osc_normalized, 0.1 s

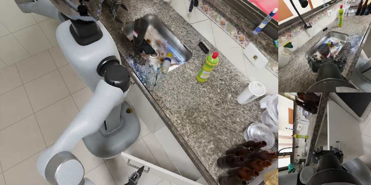R -75 -532 3, 82 26 -51, -43 -31 -85, 36. L 342 336 169, 58 -43 -69, -74 -63 -24, 102. Camera -114 -562 999, 24 38 -89, 85 -53 0

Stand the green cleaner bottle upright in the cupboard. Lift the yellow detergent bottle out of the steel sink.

[0.140, 0.055, 0.077, 0.038, -0.074, 0.039, 0.30, 0.053, -0.153, -0.035, 0.091, -0.010, -0.141, -1.00]
